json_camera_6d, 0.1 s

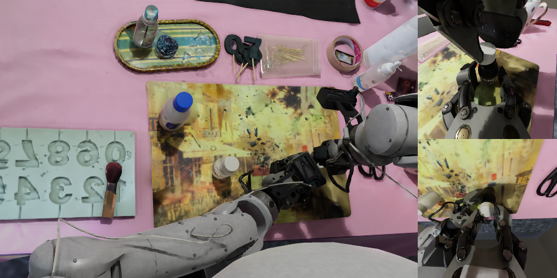R 228 44 860, -28 22 93, 96 7 27, 32. L 211 63 912, 69 -46 57, 57 82 -3, 44. Camera 849, 28 -22 -93
{"right": {"position": [0.228, 0.044, 0.860], "rotation": [0.005, -0.974, 0.227, 0.959, 0.069, 0.274], "gripper": 0.032}, "left": {"position": [0.211, 0.063, 0.912], "rotation": [0.454, -0.340, -0.824, 0.570, 0.821, -0.025], "gripper": 0.044}}

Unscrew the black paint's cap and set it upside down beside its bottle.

{"right": {"position": [0.229, 0.045, 0.859], "rotation": [0.006, -0.973, 0.230, 0.960, 0.070, 0.271], "gripper": 0.021}, "left": {"position": [0.210, 0.061, 0.912], "rotation": [0.455, -0.340, -0.823, 0.573, 0.819, -0.022], "gripper": 0.035}}
